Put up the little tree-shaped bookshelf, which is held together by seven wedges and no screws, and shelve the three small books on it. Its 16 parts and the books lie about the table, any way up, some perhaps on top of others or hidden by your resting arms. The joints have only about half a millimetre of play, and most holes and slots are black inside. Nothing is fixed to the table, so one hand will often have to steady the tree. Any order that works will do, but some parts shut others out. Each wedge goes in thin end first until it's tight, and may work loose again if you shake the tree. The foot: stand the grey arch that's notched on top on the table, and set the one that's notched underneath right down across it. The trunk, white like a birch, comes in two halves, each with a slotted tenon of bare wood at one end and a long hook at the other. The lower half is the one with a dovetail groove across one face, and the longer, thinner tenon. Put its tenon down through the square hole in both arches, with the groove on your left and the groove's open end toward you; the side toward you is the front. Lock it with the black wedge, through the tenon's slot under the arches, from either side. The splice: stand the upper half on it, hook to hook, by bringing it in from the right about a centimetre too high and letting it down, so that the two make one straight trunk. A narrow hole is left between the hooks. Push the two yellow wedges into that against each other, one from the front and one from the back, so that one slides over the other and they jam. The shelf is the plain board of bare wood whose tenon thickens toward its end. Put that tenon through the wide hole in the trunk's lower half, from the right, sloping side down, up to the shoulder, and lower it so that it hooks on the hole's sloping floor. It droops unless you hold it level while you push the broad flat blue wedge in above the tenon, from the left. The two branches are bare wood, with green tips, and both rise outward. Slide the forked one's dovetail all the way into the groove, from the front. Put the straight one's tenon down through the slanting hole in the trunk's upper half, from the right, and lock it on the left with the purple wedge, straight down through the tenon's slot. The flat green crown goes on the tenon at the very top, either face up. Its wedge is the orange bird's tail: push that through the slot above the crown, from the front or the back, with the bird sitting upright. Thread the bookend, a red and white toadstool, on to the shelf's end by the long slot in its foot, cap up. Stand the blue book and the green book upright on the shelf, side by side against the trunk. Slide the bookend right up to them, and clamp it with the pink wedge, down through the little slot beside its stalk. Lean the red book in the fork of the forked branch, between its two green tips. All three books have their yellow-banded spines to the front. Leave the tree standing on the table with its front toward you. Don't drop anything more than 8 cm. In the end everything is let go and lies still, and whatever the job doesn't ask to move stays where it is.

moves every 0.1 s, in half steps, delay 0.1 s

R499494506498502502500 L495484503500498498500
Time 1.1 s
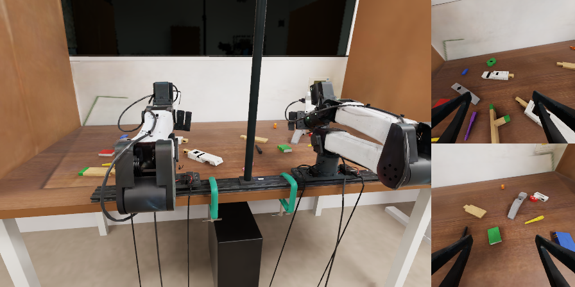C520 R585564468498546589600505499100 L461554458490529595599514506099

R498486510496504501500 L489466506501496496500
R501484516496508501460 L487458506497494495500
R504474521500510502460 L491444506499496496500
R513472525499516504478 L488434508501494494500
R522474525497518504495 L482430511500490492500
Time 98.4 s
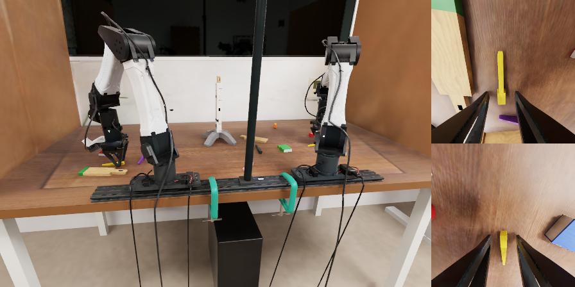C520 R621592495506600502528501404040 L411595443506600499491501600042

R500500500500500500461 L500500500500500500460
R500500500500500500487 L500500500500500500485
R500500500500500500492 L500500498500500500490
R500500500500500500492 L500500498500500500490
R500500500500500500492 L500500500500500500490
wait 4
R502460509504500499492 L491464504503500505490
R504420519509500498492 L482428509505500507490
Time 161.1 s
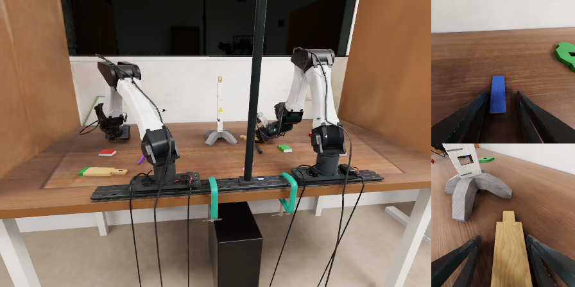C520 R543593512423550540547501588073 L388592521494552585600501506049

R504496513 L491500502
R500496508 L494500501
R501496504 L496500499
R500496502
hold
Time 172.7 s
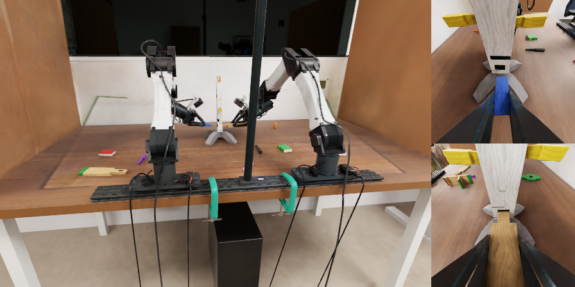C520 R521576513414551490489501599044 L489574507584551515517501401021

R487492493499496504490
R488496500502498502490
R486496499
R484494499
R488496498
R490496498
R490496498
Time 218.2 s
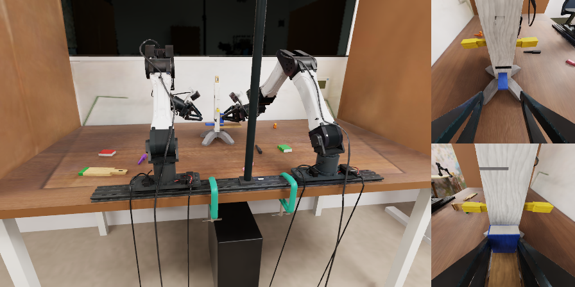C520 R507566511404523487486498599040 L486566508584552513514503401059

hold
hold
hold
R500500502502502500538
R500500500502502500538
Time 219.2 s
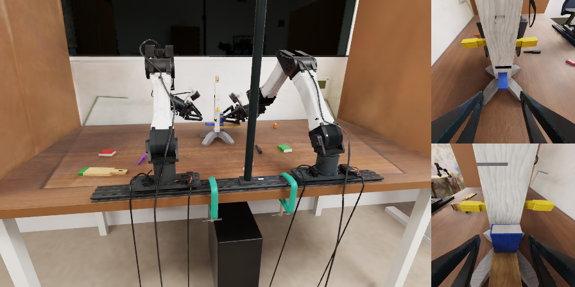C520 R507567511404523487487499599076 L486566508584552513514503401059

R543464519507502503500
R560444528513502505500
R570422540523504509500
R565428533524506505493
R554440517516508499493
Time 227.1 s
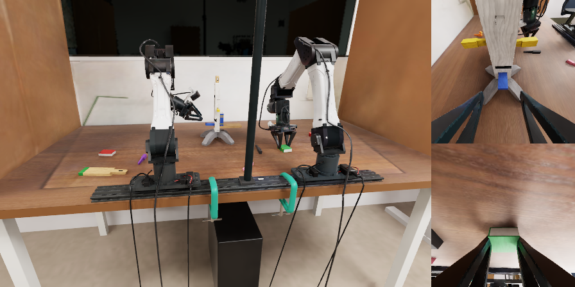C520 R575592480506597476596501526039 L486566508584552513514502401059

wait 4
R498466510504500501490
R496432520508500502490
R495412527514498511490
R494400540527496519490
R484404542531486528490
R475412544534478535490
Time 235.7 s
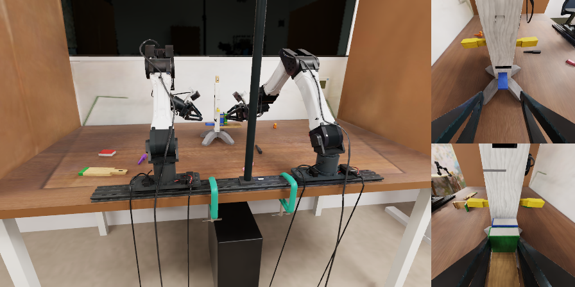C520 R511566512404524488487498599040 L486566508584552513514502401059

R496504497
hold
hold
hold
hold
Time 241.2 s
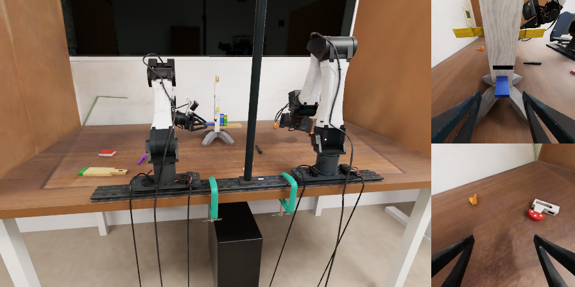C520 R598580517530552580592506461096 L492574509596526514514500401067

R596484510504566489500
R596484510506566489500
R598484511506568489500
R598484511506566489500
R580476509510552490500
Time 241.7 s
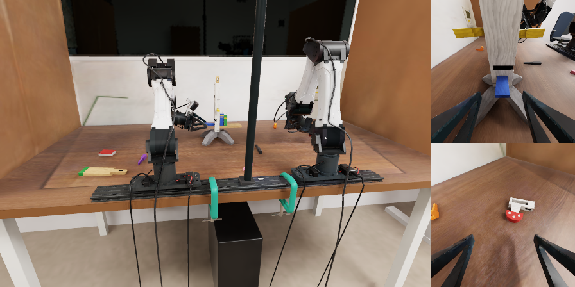C520 R610585518556556562575499433096 L492574509596526514514500401067

R569476511512538488500
R560478514510530490500
R556484515508524489500
R550480516508520491500
R546480513508518491500
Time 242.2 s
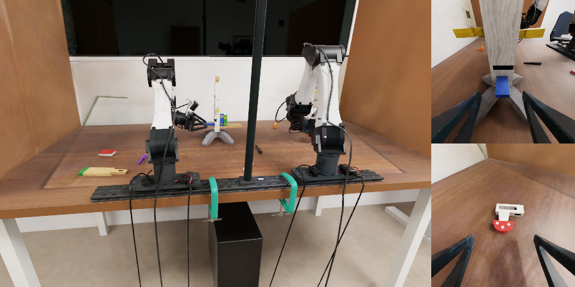C520 R618587520566554552563498422096 L492574509596526514514500401067

R544478515508516491500
R542478514508516491500
R542478514508516491500
R542476516508516489500
R538474514508514489500
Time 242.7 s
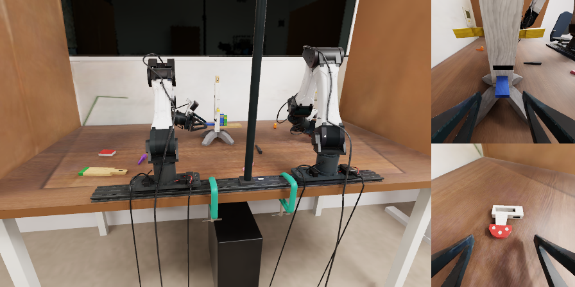C520 R621589522567554550561498420096 L492574509596526514514500401067

R533472508508514491500
R529468508508512491500
R529468508508512491500
R529468508508512491500
R529468508508512491500
R524474505506510491500
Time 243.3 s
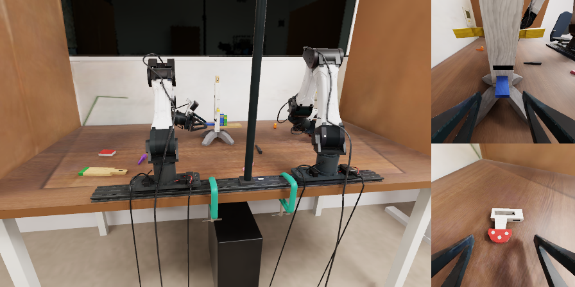C520 R623588523569553549559499419096 L492574509596526514514500401067

R516484501503506494500
R508490500
R504494501
R499494504
R499496504
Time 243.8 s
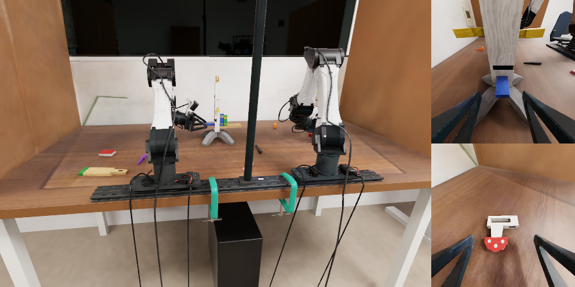C520 R626586523573550547555498417096 L492574509596526514514500401067

R500496502
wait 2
R512508511502498498500 L520506502
R523516519 L536512505502500502500
R522526514 L538512493492500500500
R517538509492494500500 L540516485480498498500
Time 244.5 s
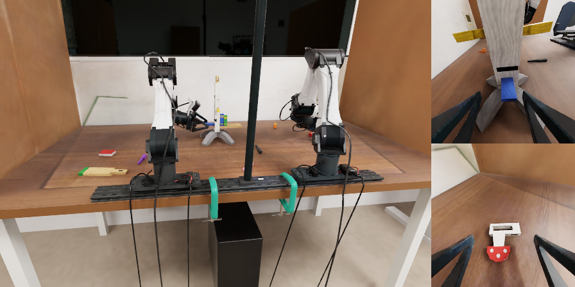C520 R628584525574546549554501416096 L494574511595526516514509401067

R514534511493494503500 L531518488480498498500
R514532513495494503500 L529518487478498498500
R508528512495494503500 L523516486482498499500
R504528509495494503500 L519514485484498499500
R504528509495496503500 L519514487484498501500
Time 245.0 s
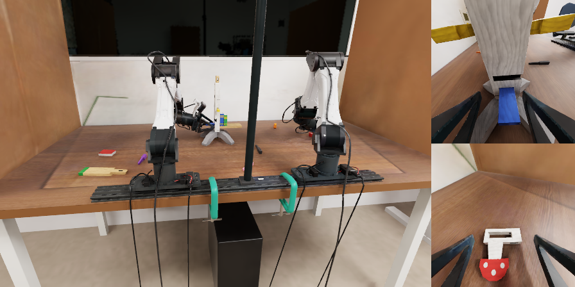C520 R633587527574546549555500417096 L500576512595526515514507401067

R506528509495496503500 L520514490485498501500
R505526507495496503500 L519514487486498499500
R503526507495496503500 L515514485484498499500
R503526507495496503500 L513514486484498499500
R499524506495496503500 L511512488488498500500
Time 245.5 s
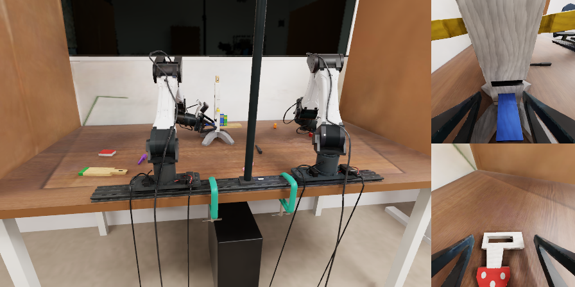C520 R634589529574547549555500417096 L503576512595526515514506401067

R497522504495496503500 L509510487488500500500
R496520501 L507510485488500500500
R496522501 L505510487490500500500
R494522499 L504510489490500500500
R494522499 L504510489490500500500
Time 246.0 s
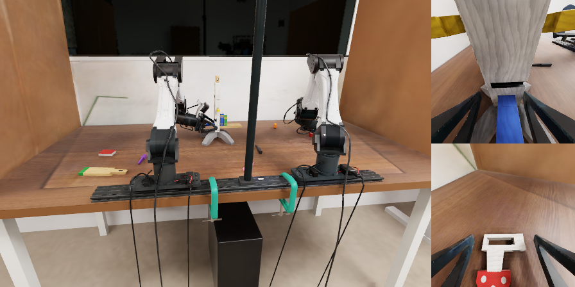C520 R635589529574547549555500417096 L503576512595526515514505401067

R496518499 L504508491492500500500
R498510500 L503508493494500501500
R498506500 L501506494
L501504496
hold
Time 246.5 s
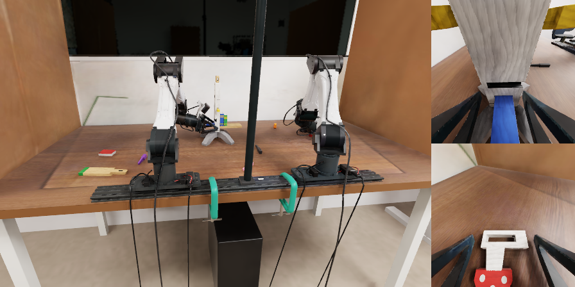C520 R634591529572549549557499418096 L504577511595527514514502401067

hold
hold
hold
R500500500500500500460 L500500500500500500465
R500500500500500500460 L500500500500500500465
R500500500500500500482 L500500500500500500484
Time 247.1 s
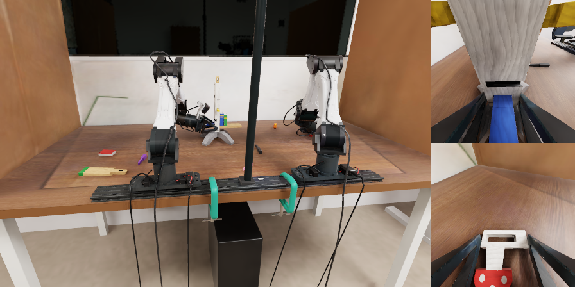C520 R634591529572549549557499418070 L504578511595527514514501401046

R500500500500500500490 L500500500500500500489
R500500500500500500490 L500500500500500500489
R500500500500500500490 L500500500500500500489
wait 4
R500470500
R500440500502500498490
R483416503502500509490
R467396510503500515490
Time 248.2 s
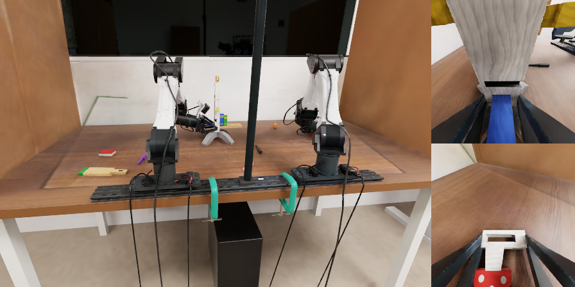C520 R634591528572552547557496418067 L504578511595527514514501401044

R450392517509504526490
R437400518512508535490
R420422513510510543490
R412438511509514547490
R420454511512514541490
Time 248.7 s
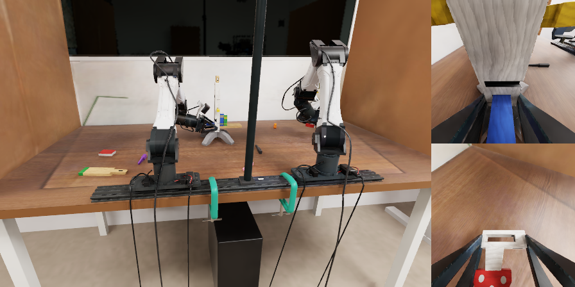C520 R625580525562570535554494416067 L504578511595527514514501401044

R432464513514512533490
R440476507509512528490
R442480503505510527490
R428480504502510533490
R416484500496512540490
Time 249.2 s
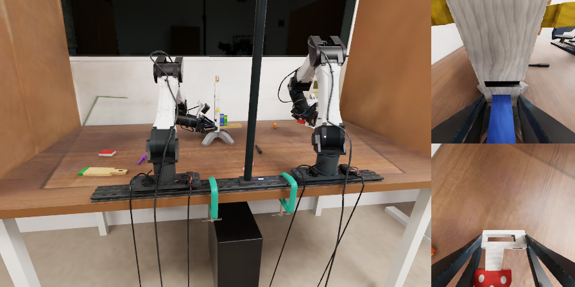C520 R614578524549582529548502412067 L504578511595527514514501401044

R404488502496514544490
R398496501495516548490
R395500496494516550490
R393500495492516549490
R389500493490514549490
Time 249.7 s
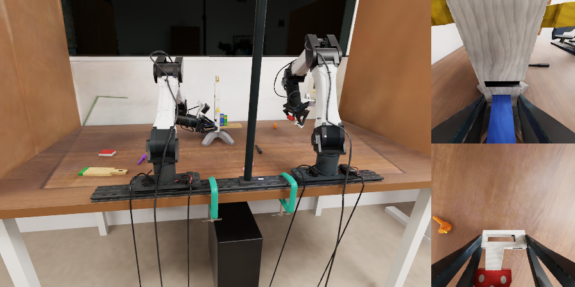C520 R599576522527595518539507408067 L504578511595527514514501401044

R385502492490514549490
R412502491493510537490
R412500489491510537490
R407500486486510540490
R421498489490508533490
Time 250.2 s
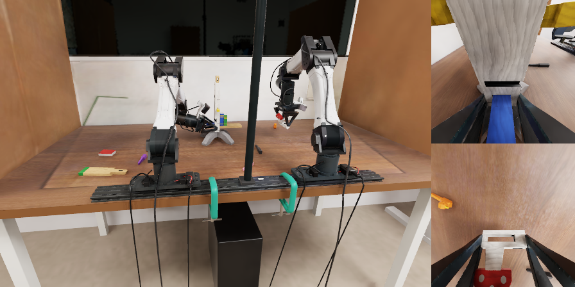C520 R583576521503599511530510405067 L504578511595527514514501401044

R411500487489508535490
R405498484486510538490
R417498486488508532490
R411498485487508536490
R403496483486508540490
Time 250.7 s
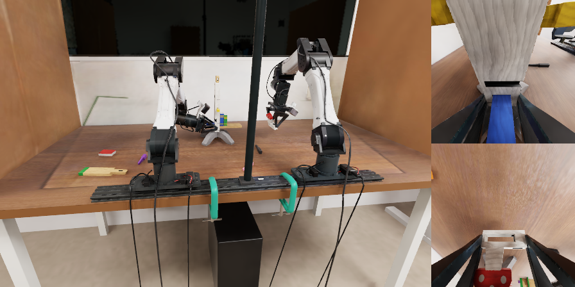C520 R569577520483598505523509403067 L504578511595527514514501401044

R414494483487508534490
R406494482487508536490
R406494482485508536490
R412494481485506534490
R418496484488506528490
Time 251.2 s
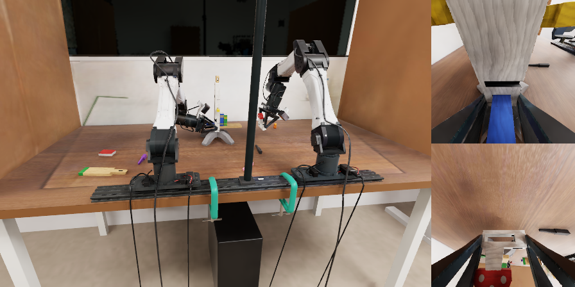C520 R556577517464593499517505402067 L504578511595527514514501401044

R429492486491504523490
R438494484493504517490
R446496483491502515490
R455500481492502511490
R461502482492502511490
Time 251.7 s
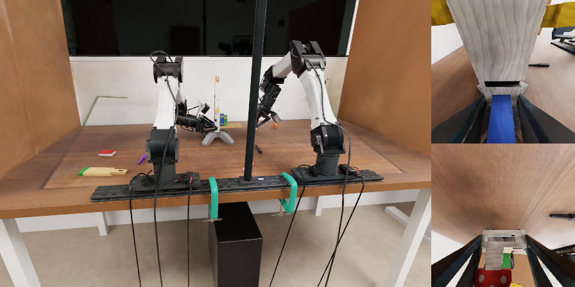C520 R546576517454589498514505401067 L504578511595527514514501401044

R463504483492500509490
R465504479490500508490
R463506479491500506490
R467504479493500507490
R473504482493500505490
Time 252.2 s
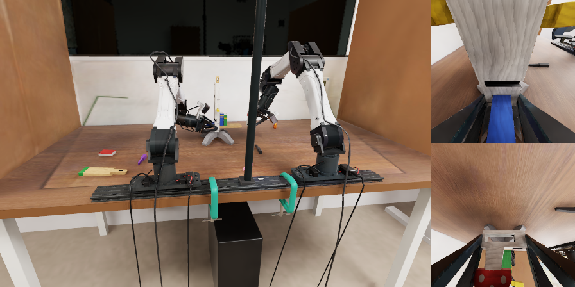C520 R542576517451587498513505401067 L504578511595527514514501401044

R481506480493500505490
R483506480493498505490
R483506480493498503490
R486506479491498502490
R487506481493498503490
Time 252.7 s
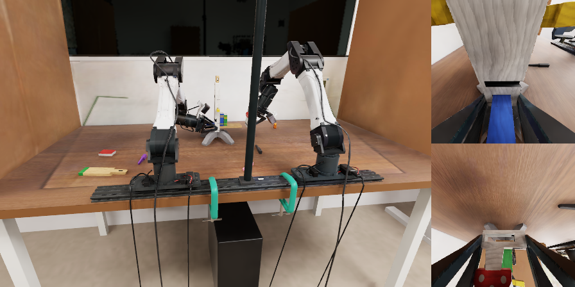C520 R540576516450586498512505401067 L504578511595527514514501401044

R492504486
R498502491
hold
hold
hold
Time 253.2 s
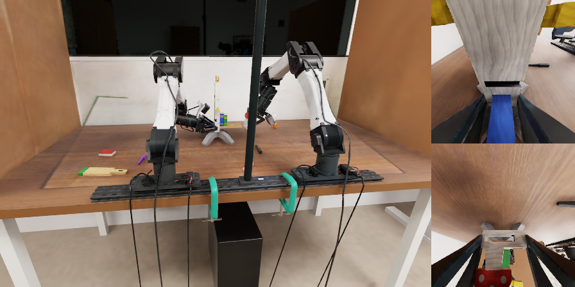C520 R539577515449586495513502401067 L504578511595527514514501401044

R494500499500500498490
R488500498499502496490
R486498497
R488498500501502494490
R491498502502502492490
R491498502502502490490
R495496507503502493490
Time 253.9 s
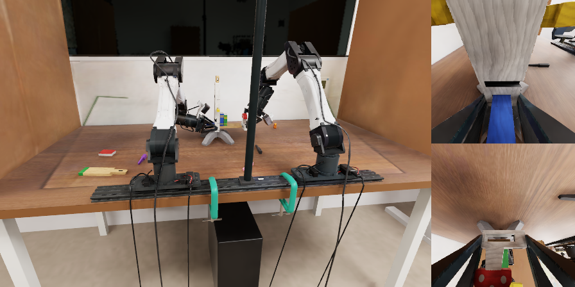C520 R535577513450586494513500401067 L504578511595527514514501401044

R500494510505502495490
R506494513505502495490
R506494513505502495490
R506494513505502497490
R506494513505502497490
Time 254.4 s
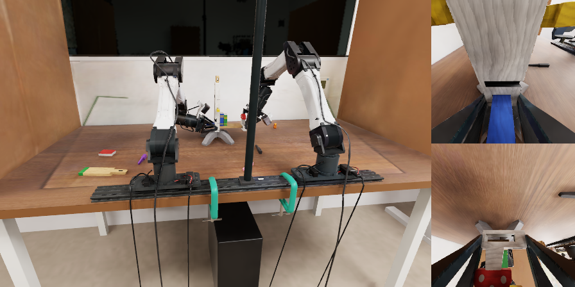C520 R534577512451587493513500401067 L504578511595527514514501401044

R504492513505502497490
R504492513
R502494509
R502498502
hold
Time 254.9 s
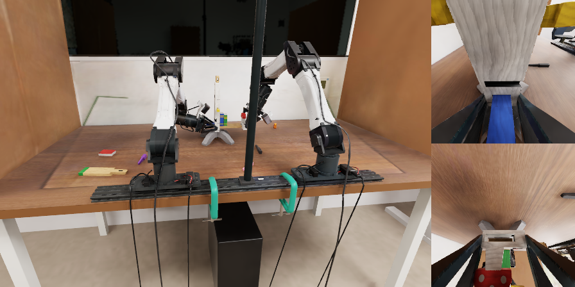C520 R534576514452588496512502401067 L504578511595527514514501401044

hold
R498498502
R494498501
R490498500
R486500497
R484500497
R484502497
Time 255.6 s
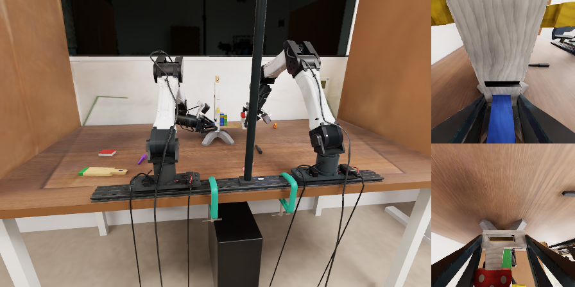C520 R534576514452588496512502401067 L504578511595527514514501401044

R484502497
R481502494
R481502494
R483502495
R483502493499496506490
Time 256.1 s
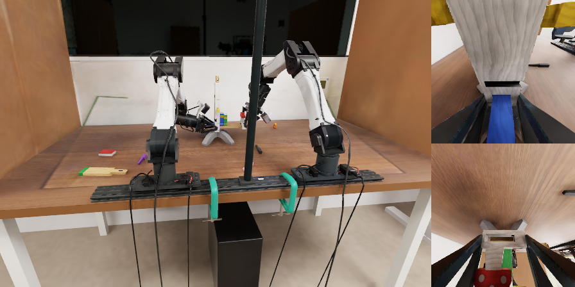C520 R533576514454589497511502401067 L504578511595527514514501401044

R483502493499496506490
R483502493499496506490
R483502493499496506490
R483502493499496506490
R483502493
R485502493
R493502493
R499502494497498504490
R503504494
R509504498
R515504497
R521504498
R519504498
R519504498
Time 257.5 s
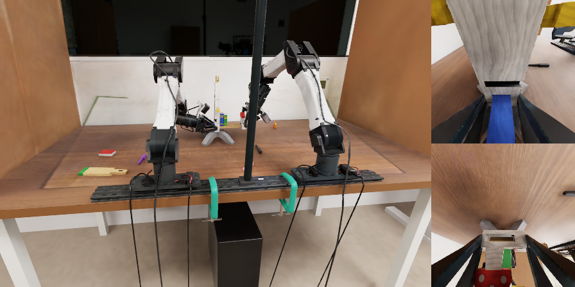C520 R533576514453588496512503401067 L504578511595527514514501401044

R519504498
R519504498
R519504498
R517504497
R513504498
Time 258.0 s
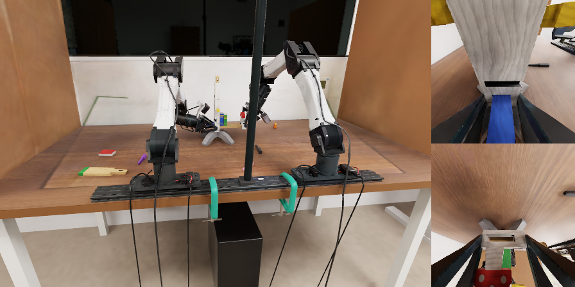C520 R533576514452587496513502401067 L504578511595527514514501401044

R512504500
R512504500
R512504500
R510502502
R507500503
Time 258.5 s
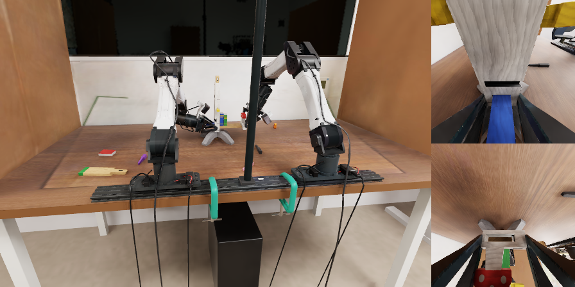C520 R534576514451587495513501401067 L504578511595527514514501401044

R506500503
R505500505
R504500503
hold
hold
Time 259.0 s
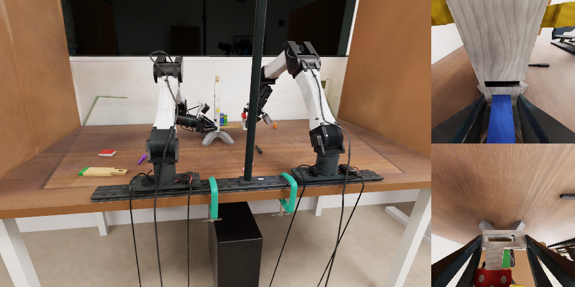C520 R535576514452588495513501401067 L504578511595527514514501401044

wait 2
R494498501
R488498500500500498490
R486498499
R486498499
R485498501
R486498499
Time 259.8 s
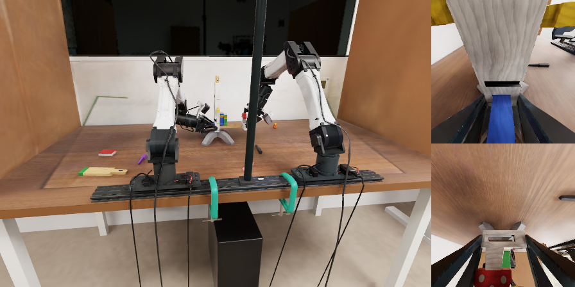C520 R535577514453588495512501401067 L504578511595527514514501401044

R486498499
R486498499
R486496499
R486496499
R488496500
R489496502
R495498503
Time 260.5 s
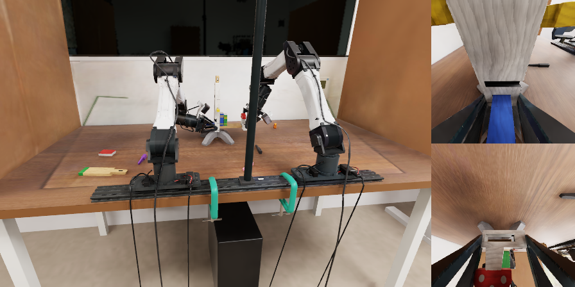C520 R534577513453588495512501401067 L504578511595527514514501401044

R497498506
R497498504
hold
hold
hold
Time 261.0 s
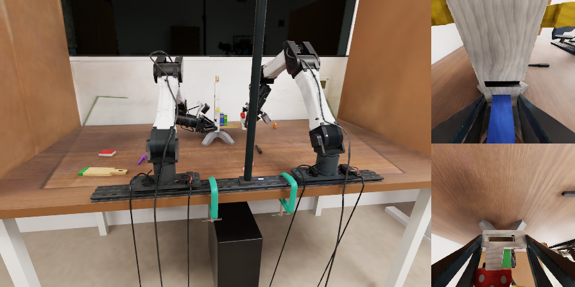C520 R534576514453588496512501401067 L504578511595527514514501401044

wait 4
R498498500
R494496499501500504490
R494496499
R494496497499500506490
R494496497
R494496497
R496496497
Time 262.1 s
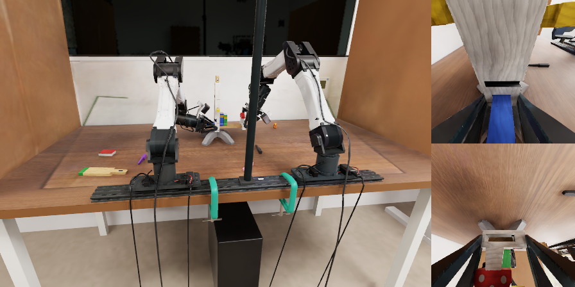C520 R533576514453588495512501401067 L504578511595527514514501401044

R496498497
R496498497
R496498497
R499498496
R499498496
R499498496
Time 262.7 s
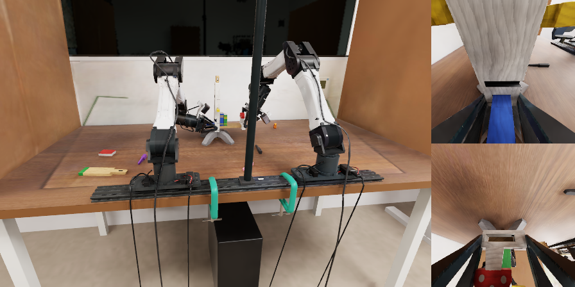C520 R533576514452587495512501401067 L504578511595527514514501401044

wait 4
R498498500
R496498499
R492498498
R490498498502500498490
R486498497
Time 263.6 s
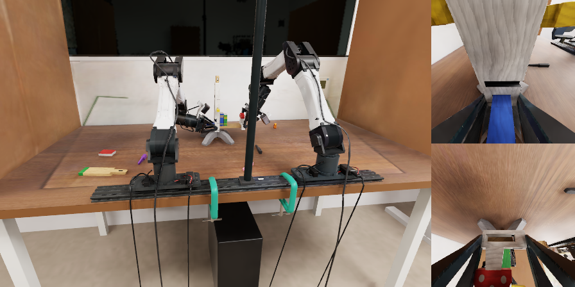C520 R532576513451587495512501401067 L504578511595527514514501401044

R484496497
R490496498
R494496499
R496496499
R496496499
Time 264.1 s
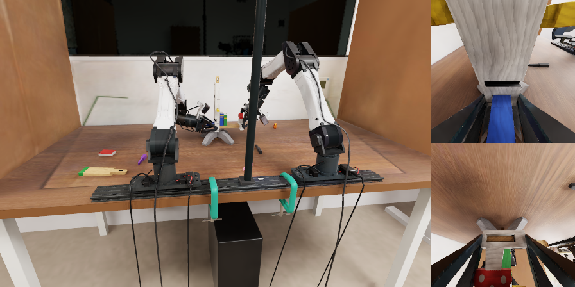C520 R531576513450587495511501401067 L504578511595527514514501401044

R496496499
R496496499
R498496500
hold
hold
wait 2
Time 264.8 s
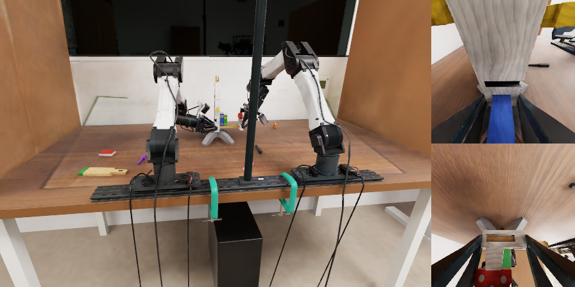C520 R530576513451587495512501401067 L504578511595527514514501401044

hold
R498496502
hold
R494496501500500502508
R488496500
R484496501
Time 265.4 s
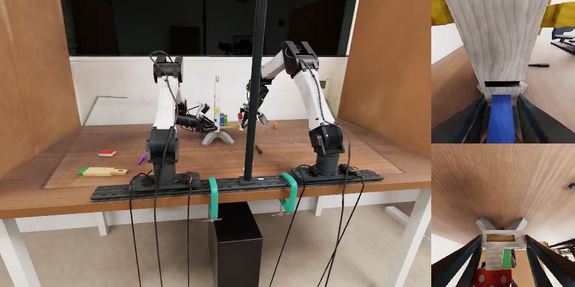C520 R530576513452588496512501401067 L504578511595527514514501401044

R478496500
R476496499499500504500
R478496500
R476496499499500506500
R474496499498500508500
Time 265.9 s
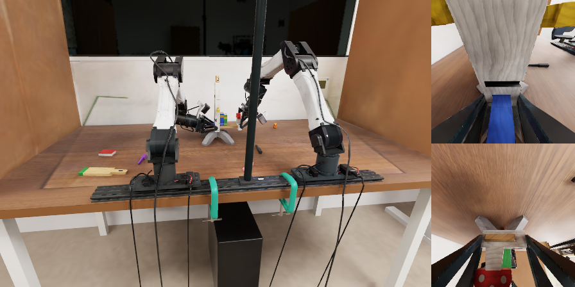C520 R528576513453588496511501401067 L504578510595527514514501401044

R474496499498498508500
R472496499498498508500
R470496498500498508500
R467496500500498510500
R468496498498498510500
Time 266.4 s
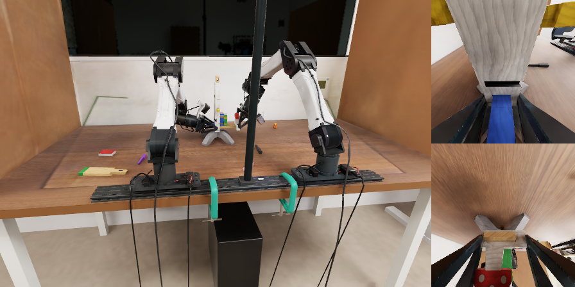C520 R526576512453588496510501401067 L504578510595527514514501401044

R466496497498498510500
R466498497498498510500
R464498499498498510500
R462498497498498512500
R464498497498496512500
